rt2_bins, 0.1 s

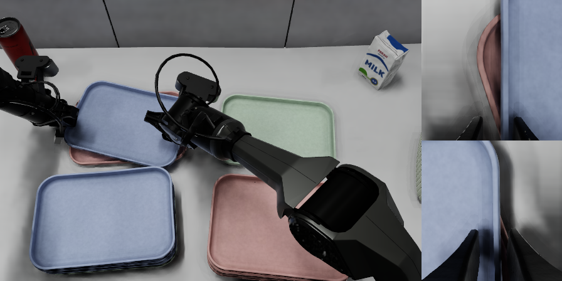R 433 51 33, 44 11 -89, -26 -93 -24, 19. L 466 287 30, 25 -31 -92, -25 -94 24, 17. Camera 16 -11 724, 50 1 -87, -1 -100 -1

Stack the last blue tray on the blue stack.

0 128 128 128 127 128 128 238 128 128 128 128 127 128 236
